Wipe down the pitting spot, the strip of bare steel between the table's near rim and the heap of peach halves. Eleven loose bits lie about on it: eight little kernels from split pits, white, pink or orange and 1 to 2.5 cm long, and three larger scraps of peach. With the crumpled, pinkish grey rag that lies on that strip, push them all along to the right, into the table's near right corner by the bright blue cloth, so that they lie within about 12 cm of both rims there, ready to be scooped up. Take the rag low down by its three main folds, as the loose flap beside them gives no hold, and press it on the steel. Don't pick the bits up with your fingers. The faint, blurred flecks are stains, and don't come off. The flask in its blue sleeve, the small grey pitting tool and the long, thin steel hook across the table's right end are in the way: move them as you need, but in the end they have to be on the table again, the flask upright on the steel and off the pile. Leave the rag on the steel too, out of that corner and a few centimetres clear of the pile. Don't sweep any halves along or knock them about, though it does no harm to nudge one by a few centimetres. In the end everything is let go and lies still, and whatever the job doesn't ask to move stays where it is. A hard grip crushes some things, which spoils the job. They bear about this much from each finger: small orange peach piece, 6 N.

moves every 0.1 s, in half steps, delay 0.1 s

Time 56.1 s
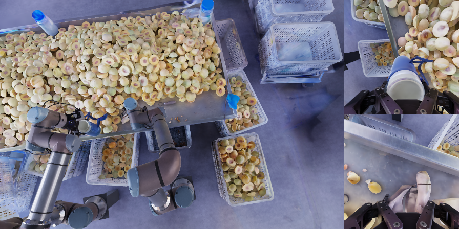C577 R436832327500600500411500455075 L367769295525597497511500599083

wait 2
R502504500
R500508500
R502514500
R502516500
R502518498
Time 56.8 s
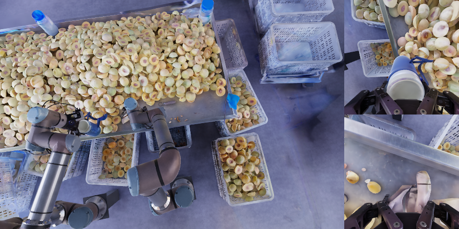C577 R436833327500600500411500455075 L367769295525597497511500599083

R502512498
R502512498
R502512500
R500512500
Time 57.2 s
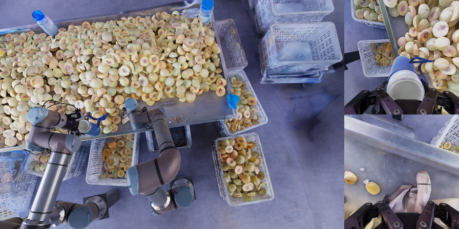C577 R436834327500600500411500455075 L367769295525597497511500599083

R500510500
R502510500
R502508498
R502508498
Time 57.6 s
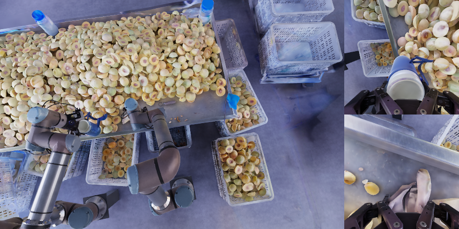C577 R436836327500600500411500455075 L367769295525597497511500599083

R502508498
R502506498
R502506498500502500512
R502504500500502500512
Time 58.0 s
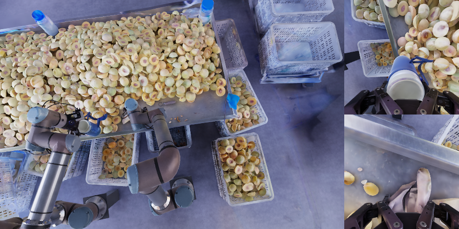C577 R436836327500600500411500455075 L367769295525597497511500599083

R502502500500502500512
R500502500500502500512
R502500500500500500505
R502500498
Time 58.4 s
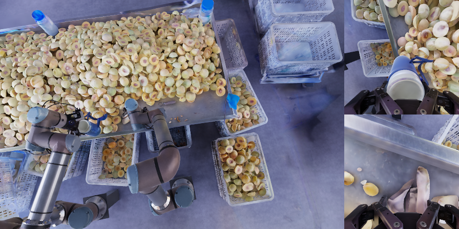C577 R436837327500600500411500455087 L367769295525597497511500599083

hold
hold
hold
hold
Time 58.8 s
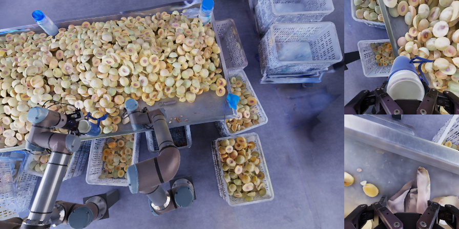C577 R436837327500600500411500455087 L367769295525597497511500599083

hold
hold
R498496502500504500500
R498492502500506500500
R496490502500510500500
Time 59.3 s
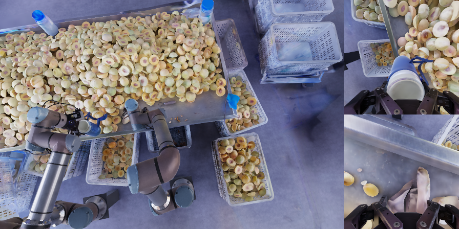C577 R436837327500600500410500456087 L367769295525597497511500599083

R496486502500512500500
R496490502500510500500
R498492500500506500500
R498496500
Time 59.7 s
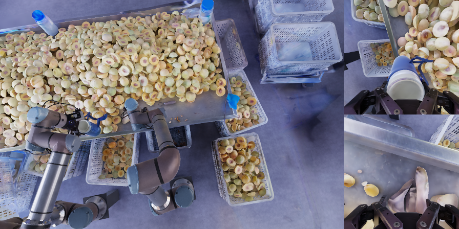C577 R436835327500600500408500460087 L367769295525597497511500599083

hold
hold
hold
R498500500498500500482
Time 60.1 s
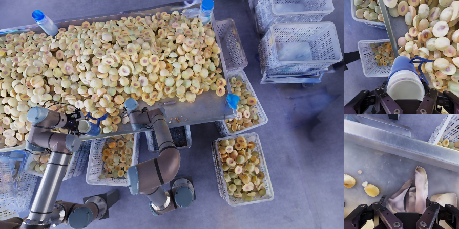C577 R436835327500600500408500460087 L367769295525597497511500599083

R498500500498500500482
R500500500498500500482
hold
R500504500500500500493
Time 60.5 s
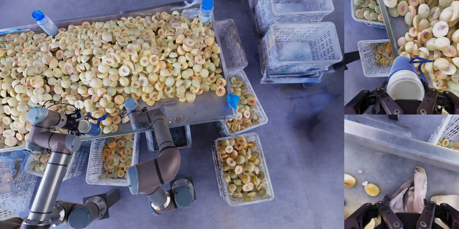C577 R436834327500600500408500460070 L367769295525597497511500599083

R500504498
R500504498
hold
hold
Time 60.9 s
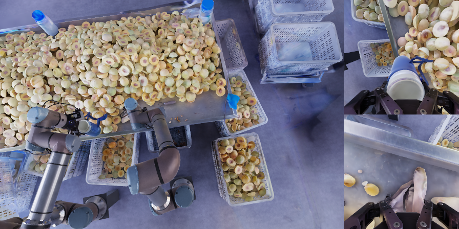C577 R436835327500600500408500460070 L367769295525597497511500599083

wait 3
R512504505503500494500
R523506512509500487500
R534506517514500481500
R538506519514500481500
R540506519513502483500
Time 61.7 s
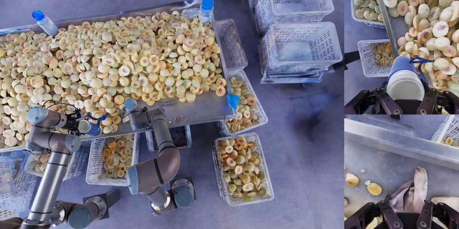C577 R438835329505600504408506460070 L367769295525597497511500599083

R542504519509502487500
R544504516505502492500
R547504514504502496500
R549504512
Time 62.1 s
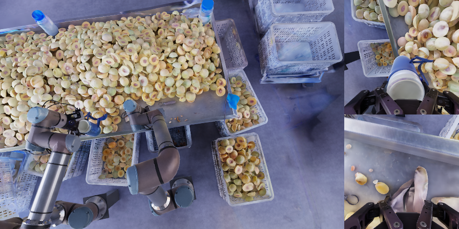C577 R442835331509599507409511461070 L367769295525597497511500599083

R549504510500502498500
R551502508
R551502506
R551502506500498498500
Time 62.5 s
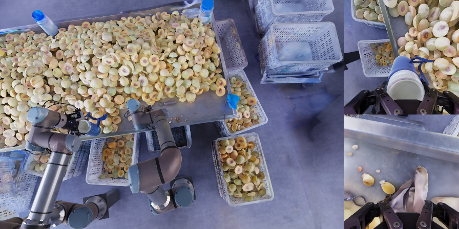C577 R448835333510599508408512462071 L367769295525597497511500599083

R550502504
R550502504500494498500
R550502504500494500500
R550502502500492500500
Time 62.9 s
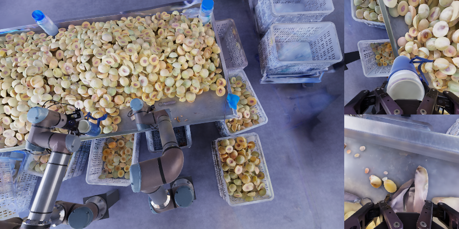C577 R453835334510599508409512460071 L367769295525597497511500599083

R550502502500492500500
R550502502500494500500
R550502502
R550502502
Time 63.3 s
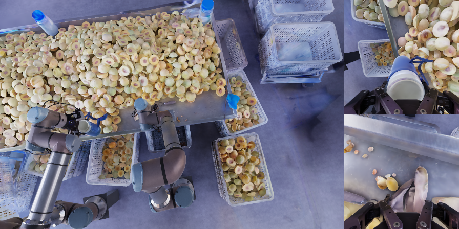C577 R459835334509599509410512458071 L367769295525597497511500599083

R550502500
R550502498500504498500
R550502498500508498500
R550502496498514498500
